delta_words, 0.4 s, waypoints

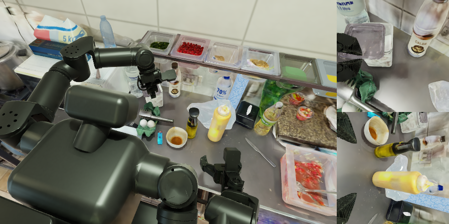R 212 769 371, 2 58 81, 100 1 -3, 95. L -89 783 752, -2 90 43, 30 42 -86, 8. Camera 959, 0 78 62, 100 0 0

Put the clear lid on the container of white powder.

L up 3 away 4 tipaway 0 close 8
